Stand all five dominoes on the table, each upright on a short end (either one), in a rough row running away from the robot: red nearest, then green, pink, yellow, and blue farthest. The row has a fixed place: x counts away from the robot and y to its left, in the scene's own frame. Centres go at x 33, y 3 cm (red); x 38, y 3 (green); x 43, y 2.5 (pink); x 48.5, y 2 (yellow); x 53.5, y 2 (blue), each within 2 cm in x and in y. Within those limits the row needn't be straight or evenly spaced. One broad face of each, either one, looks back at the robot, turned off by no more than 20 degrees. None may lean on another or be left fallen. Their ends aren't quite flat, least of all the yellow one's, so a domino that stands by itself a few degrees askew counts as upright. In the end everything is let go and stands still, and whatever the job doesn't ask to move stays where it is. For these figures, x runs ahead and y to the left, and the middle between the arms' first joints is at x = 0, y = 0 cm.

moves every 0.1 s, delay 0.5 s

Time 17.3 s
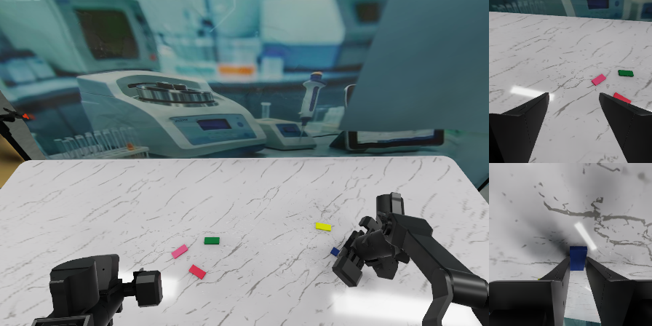C546 R562676330469591526436500423016 L432645308492567574600501509063

hold
R497496500500499500504
R495492501500498499500
R487487504502492496500
R480485506503486494500
R470485508506475489500
R465484510508467484500
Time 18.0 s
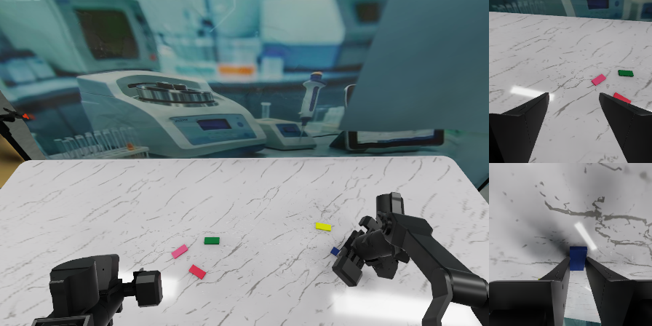C546 R562675330469591526436500423016 L432645308492566574600501509063

R458485512511460480500
R455485514513458479500
R453488514515458478500
R453488515516458478500
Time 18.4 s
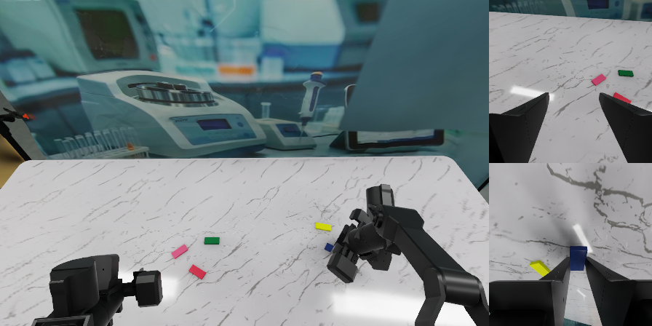C546 R553669333472593523458510410016 L432645308492566574600501509063

R453490515518459478500
R452491516520461478500
R452495516521463478500
R452495517522465478500
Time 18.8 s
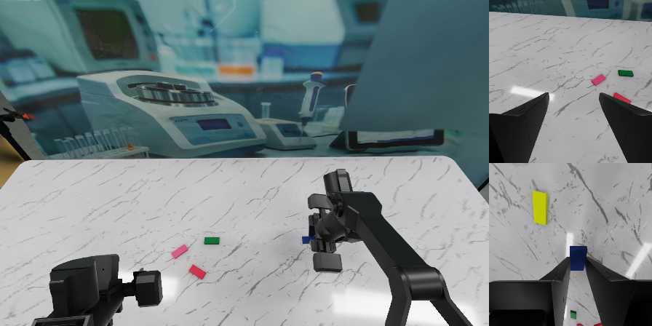C546 R537665338483595526512528405016 L432645308492566574600501509063

R452497518524468478500
R452501518526470478500
R456506516527475478500
R461508515529478479500
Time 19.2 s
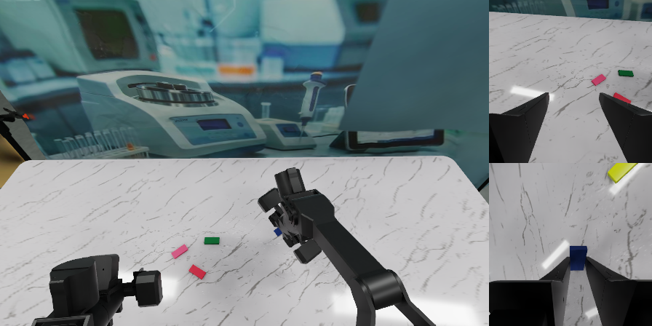C546 R515661345492588547574537443016 L432645308492566574600501509063

R474511514527485481500
R483514512525490484500
R492512507518495489500
R497510503512497493500
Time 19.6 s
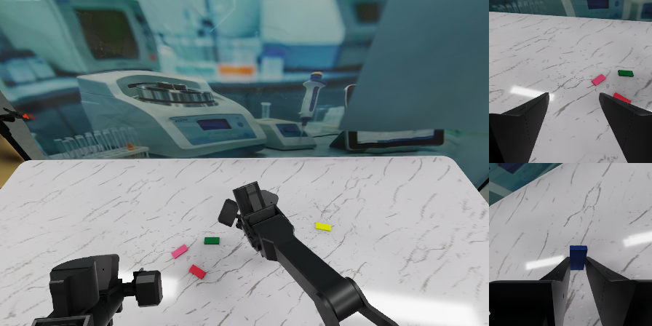C546 R497662352491569572597522490016 L432645308492566574600501509063

R499503502506499497500
hold
hold
hold
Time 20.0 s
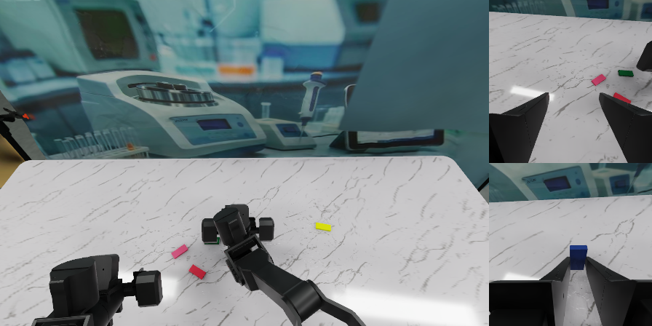C546 R490667357491546588600503509016 L432645308492566574600501509063

hold
hold
hold
R500503500
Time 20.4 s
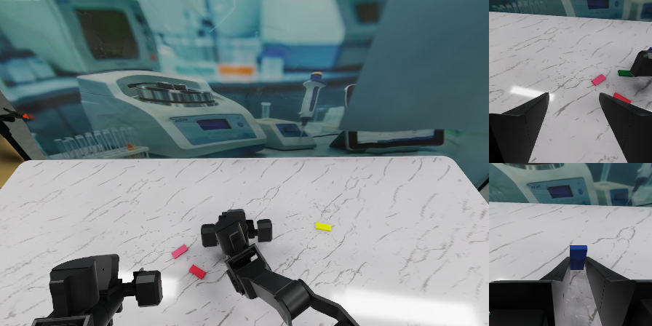C546 R491668357492543590600500509016 L432645308492566574600501509063

R500507500
R500508499501500500500
R501508499
R500506499
R500504500
R500503499500499500521
R500503499500499500521
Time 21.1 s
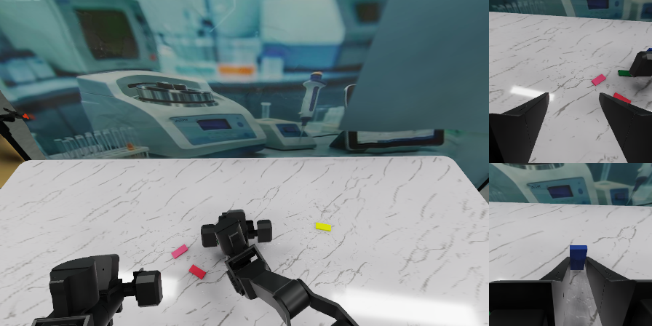C546 R491670357491542590600501509016 L432645308492566574600501509063

R500503499500500499514
hold
hold
hold
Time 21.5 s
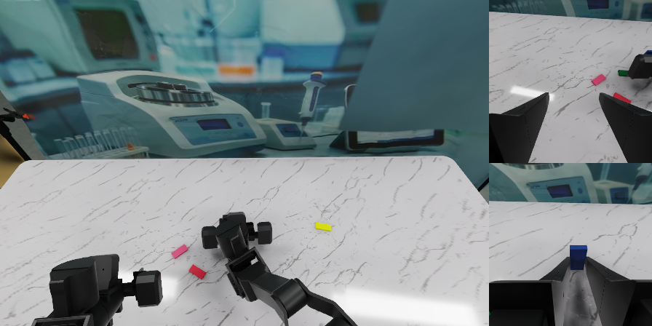C546 R491671357491542590600501509022 L432645308492566574600501509063

hold
hold
hold
hold
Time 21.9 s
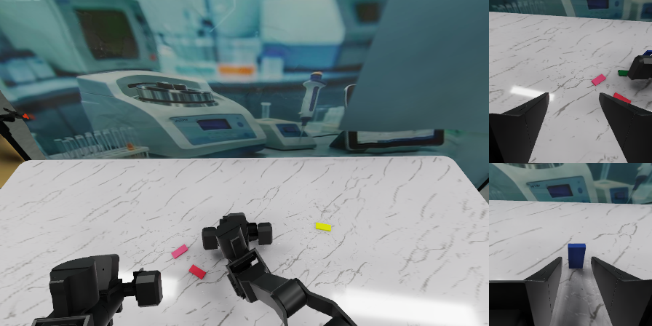C546 R491671357492542590600500509036 L432645308492566574600501509063

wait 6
R500495499
R500491497
R502481495499500505500
R506477493497501509500
R514472492494503516500
R521468490492505521500
R533472491489509526500
R541477493487512528500
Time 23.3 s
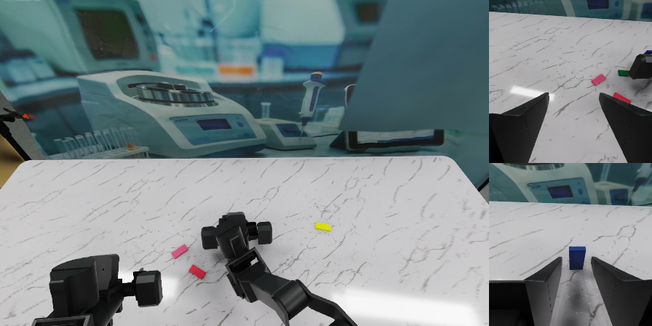C546 R491668356491542590600501509036 L432645308492566574600501509063

R547485495485516529500
R549492496483517528500
R551499498481520528500
R551501499479522528500
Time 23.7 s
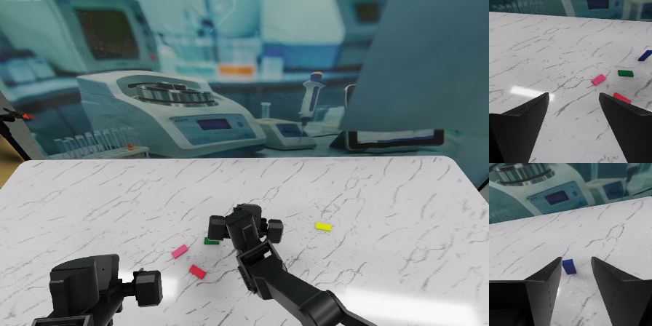C546 R499656352486548587596529500036 L432645308492566574600501509063

R550506500478524528500
R549509501476525528500
R549514501475528528500
R547515501473530529500
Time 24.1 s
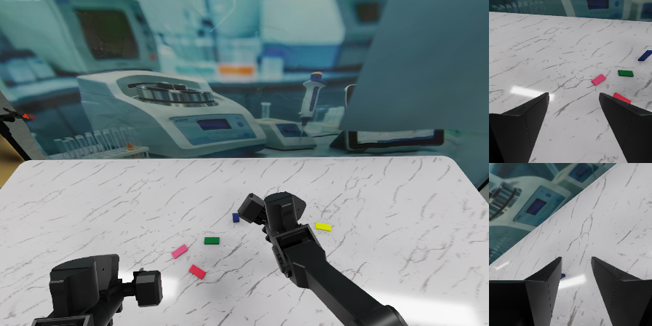C546 R521652351486563576570561462036 L432645308492566574600501509063

R542518501470531529500
R536516502469532529500
R527515501470529526500
R520515500472526523500
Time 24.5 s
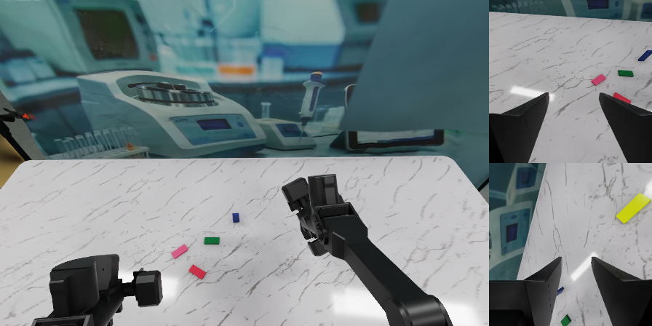C546 R541657351484580557523560423036 L432645308492566574600501509063

R510512500479518516500
R505509499485512510500
R502504500494506504500
R500501500498502501500
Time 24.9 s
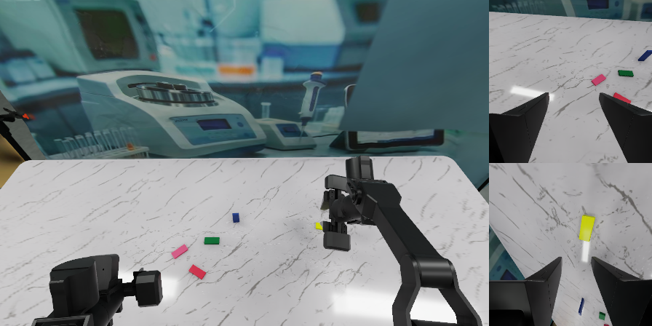C546 R555664351472591530468521407036 L432645308492566574600501509063

hold
hold
hold
hold
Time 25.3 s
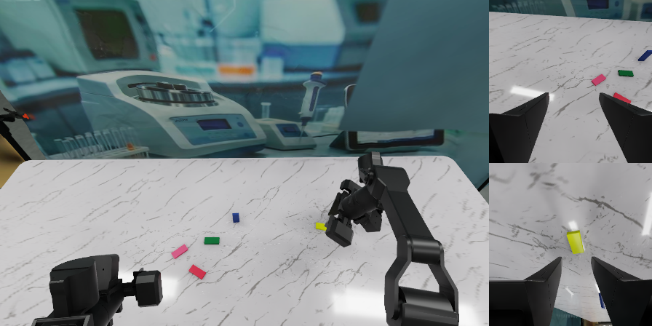C546 R557667351464591519454500411036 L432645308492566574600501509063

hold
hold
R499507501
R499515501
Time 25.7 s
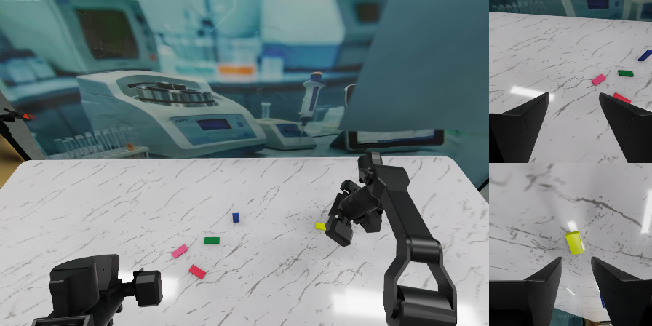C546 R557667351464592519454500411036 L432645308492566574600501509063

R498519501
R498518501
R499514501
R500510501
R500505500500501501477
R500503500500501501477
R499501500500500500489
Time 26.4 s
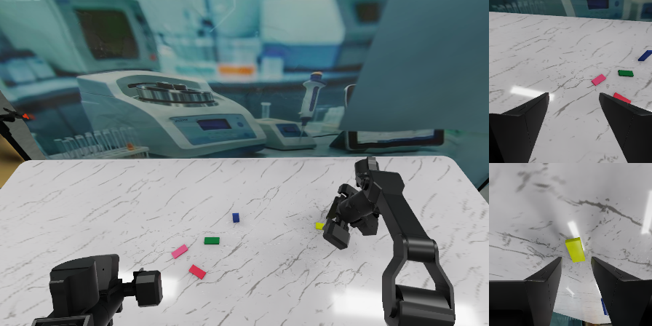C546 R556673352464592519454500411036 L432645308492566574600501509063

R500500500
hold
hold
R500500500500500500507
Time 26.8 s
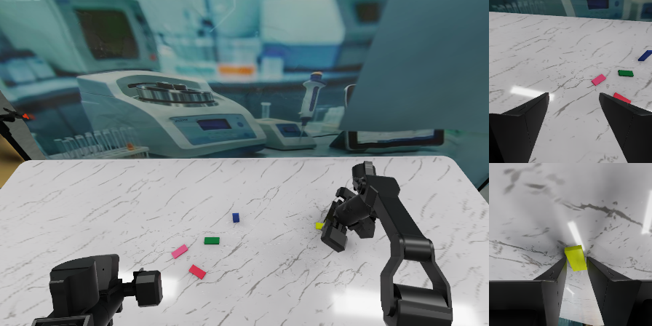C546 R556676352464591519453500412017 L432645308492566574600501509063

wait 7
R497496499500500500504
R495490499500499500500
R486487498504492496500
R478485497508486492500
R468486494516475486500
R463486493521468481500
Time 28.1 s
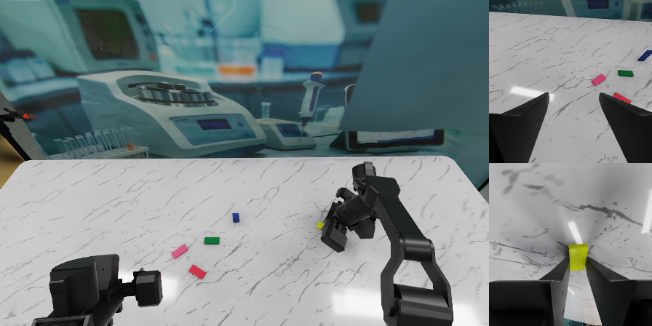C546 R555675351464591519454500411017 L432645308492566574600501509063

R457488493525462476500
R454487493526461475500
R453489492526461474500
R451489493526462474500
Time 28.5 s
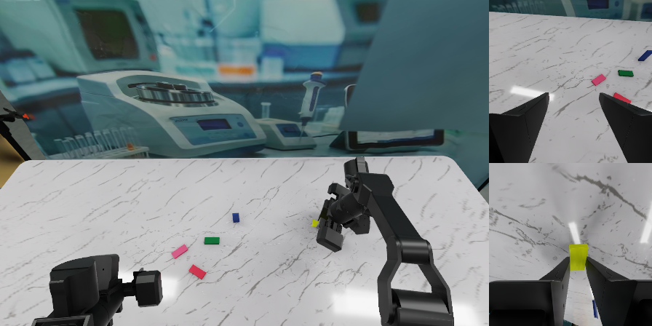C546 R548670350469592523470513405017 L432645308492566574600501509063

R451493493526465474500
R451495493527467474500
R450498494527469474500
R449499494527471474500
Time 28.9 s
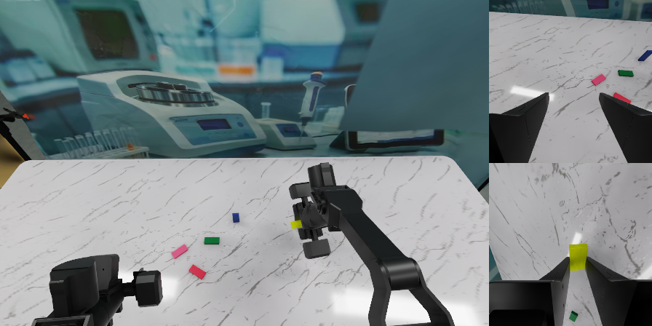C546 R529664347481589542533546417017 L432645308492566574600501509063

R454503496526475474500
R459509498526479474500
R471514500524485476500
R480516502522490479500
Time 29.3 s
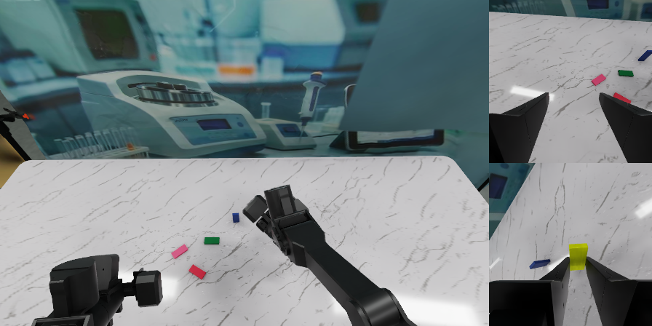C546 R507662345484572567584545470017 L432645308492566574600501509063

R491513503515495485500
R496510502509498490500
R499505502504499496500
R500503501
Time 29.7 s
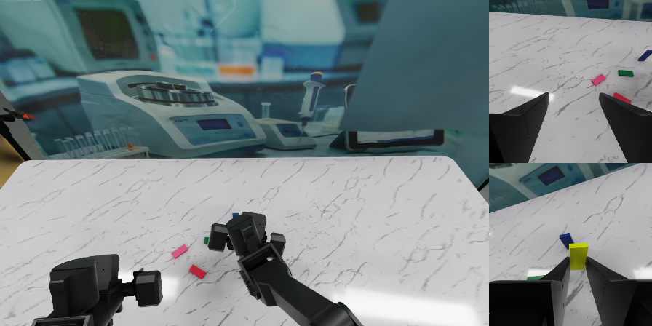C546 R492665344484551584598517508017 L432645308492566574600501509063

hold
hold
hold
hold
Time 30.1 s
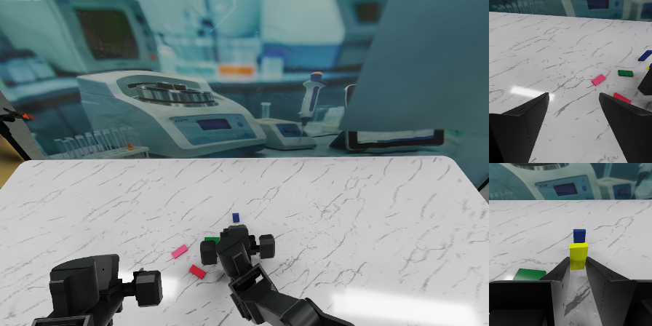C546 R490669345487543589599504513017 L432645308492566574600501509063

R500505500500501499500
R501507500
R501508500
R501507500500501499500
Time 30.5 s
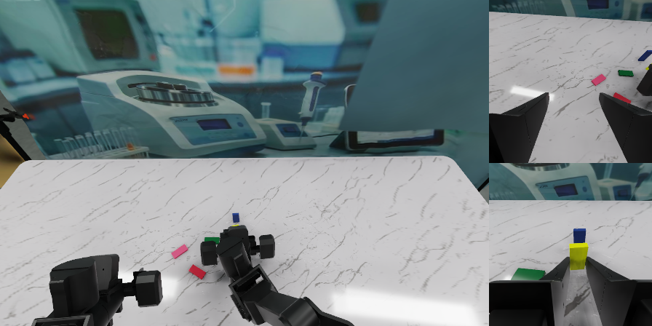C546 R490669345486543589599504513017 L432645308492566574600501509063

R500506499
R500503499
R500501500500500500520
R500502500500500500520
R500501500500500500513
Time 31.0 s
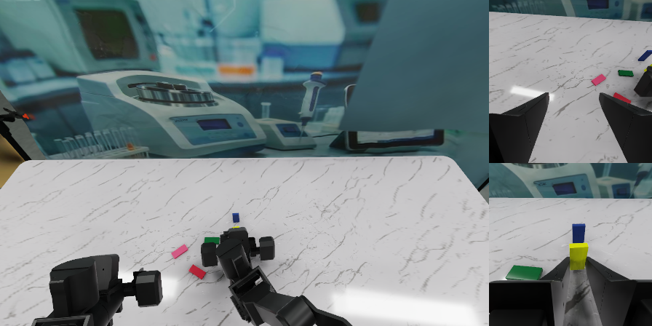C546 R491672345488543590599503512017 L432645308492566574600501509063

hold
hold
hold
hold
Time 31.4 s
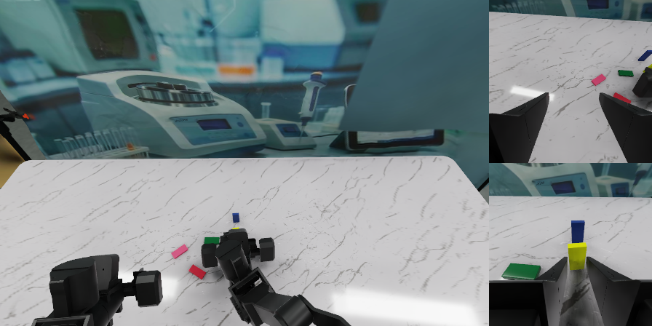C546 R491673345489543590599502511039 L432645308492566574600501509063

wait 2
R502496496 L502501502499498495473
R504491492 L503501504498495491473
R512481485499499499500 L505502508496487481486
R520474479498498498500 L507505511493482473507
R533469474496498497500 L511507515491477467500
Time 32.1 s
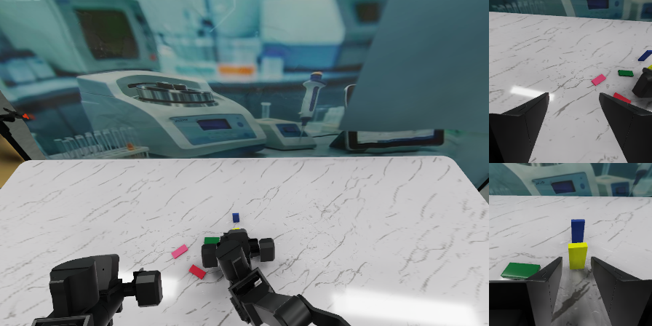C546 R491672345489543590599502511035 L432645308493567574600500509057

R542466472495498497500 L513509518489475465500
R549466471494500497500 L515511521487472465500
R551467471494501497500 L516511522486471466500
R554471472494503498500 L516513522484469467500
